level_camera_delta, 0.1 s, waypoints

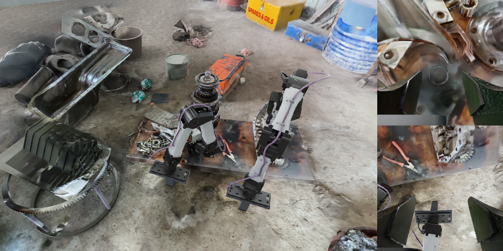R 443 682 730, 16 88 44, 94 0 -34, 87. L 36 1035 807, -45 51 73, 85 -1 53, 68. Camera 1095, 1 72 70, 100 -1 0

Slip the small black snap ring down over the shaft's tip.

R500500500 L499498499499502502501
